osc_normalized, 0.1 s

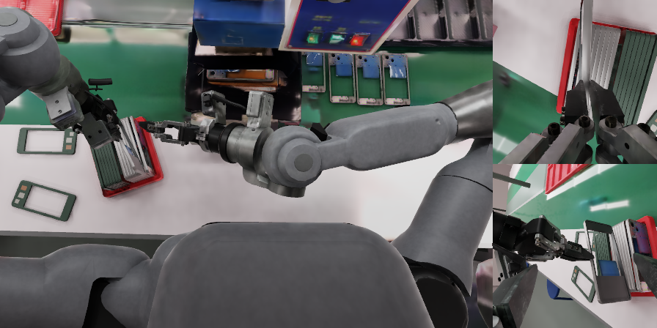R 293 204 277, 29 85 -45, 23 -52 -82, 87. L 286 319 188, -18 -10 -98, -50 87 0, 7. Camera 110 24 880, 18 0 -98, 2 -100 0

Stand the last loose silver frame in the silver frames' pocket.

[0.000, 0.000, 0.000, 0.000, 0.000, 0.000, -1.00, 0.005, 0.006, -0.010, 0.004, -0.018, -0.083, 1.00]
